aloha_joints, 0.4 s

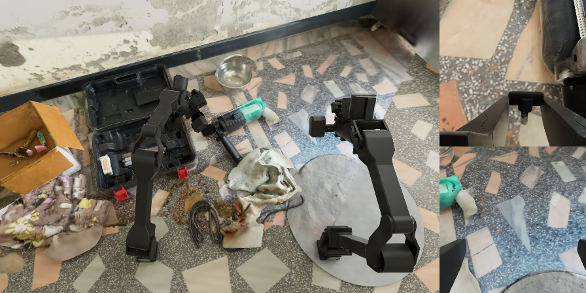R joints 0 69 73 -45 1 -1, 348 -312 285, 75 -2 -66, 0 -100 3, 86. L joints -11 138 122 -48 23 48, 542 137 74, 31 -46 -83, -89 -46 -8, 21. Camera -153 37 965, 52 2 -86, 0 -100 -2
[-0.194, 2.410, 2.126, -0.843, 0.402, 0.837, 0.25, -0.001, 1.212, 1.282, -0.791, 0.016, -0.021, 1.00]

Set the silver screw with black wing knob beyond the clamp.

[-0.232, 2.504, 2.069, -0.685, 0.381, 0.800, 0.18, -0.001, 1.212, 1.282, -0.791, 0.016, -0.021, 1.00]
